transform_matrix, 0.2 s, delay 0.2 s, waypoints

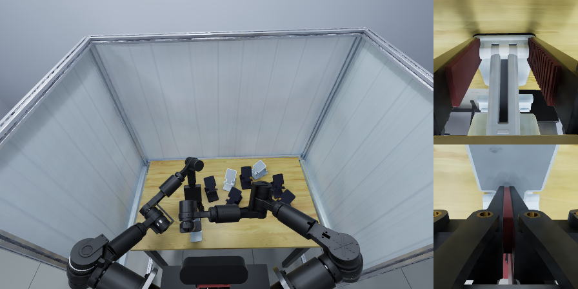R 275 118 84, 30 3 -95, 7 -100 -1, 0. L 341 118 25, -59 -4 -81, 7 -100 0, 43. Camera -126 -11 1244, 65 0 -76, -2 -100 -1
right matrix: 0.951 0.075 0.299 0.275 0.069 -0.997 0.031 0.118 0.300 -0.009 -0.954 0.084; gripper: 0.000
left matrix: 0.804 0.067 -0.591 0.341 0.054 -0.998 -0.040 0.118 -0.593 0.000 -0.805 0.025; gripper: 0.043

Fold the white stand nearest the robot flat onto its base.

right matrix: 0.953 0.064 0.296 0.292 0.061 -0.998 0.022 0.118 0.296 -0.003 -0.955 0.074
left matrix: 0.807 0.063 -0.587 0.341 0.052 -0.998 -0.035 0.119 -0.588 -0.002 -0.809 0.025; gripper: 0.035
